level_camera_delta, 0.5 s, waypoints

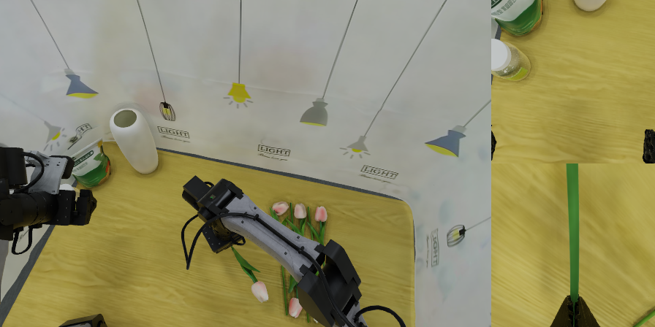R -26 807 229, 4 100 -4, 85 -2 52, 3. L -356 625 257, 3 89 46, 100 0 -6, 94. Camera 895, 2 87 50, 100 -2 0

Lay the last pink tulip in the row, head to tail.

R580499501503569501497 L500500500500500500500
